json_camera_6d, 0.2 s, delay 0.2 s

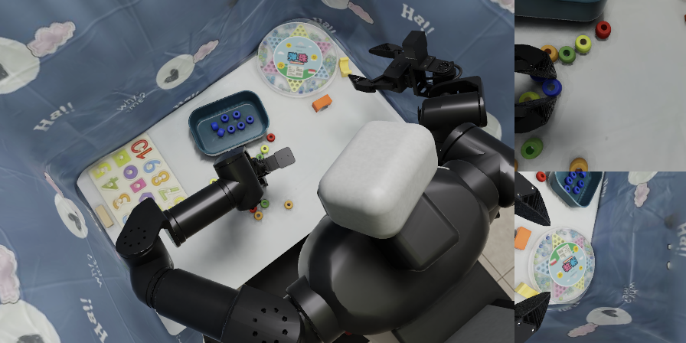R 278 -303 1009, -62 -39 68, 64 -76 14, 92. L 12 11 1159, 18 2 98, 39 91 -10, 27. Camera 1157, 0 -23 -97
{"right": {"position": [0.278, -0.303, 1.009], "rotation": [-0.460, -0.522, -0.718, 0.639, -0.757, 0.141], "gripper": 0.092}, "left": {"position": [0.012, 0.011, 1.159], "rotation": [0.901, -0.404, -0.158, 0.393, 0.914, -0.097], "gripper": 0.027}}

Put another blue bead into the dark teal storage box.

{"right": {"position": [0.278, -0.303, 1.009], "rotation": [-0.460, -0.522, -0.718, 0.639, -0.757, 0.141], "gripper": 0.092}, "left": {"position": [-0.048, -0.040, 1.101], "rotation": [0.901, -0.403, -0.161, 0.393, 0.915, -0.094], "gripper": 0.009}}
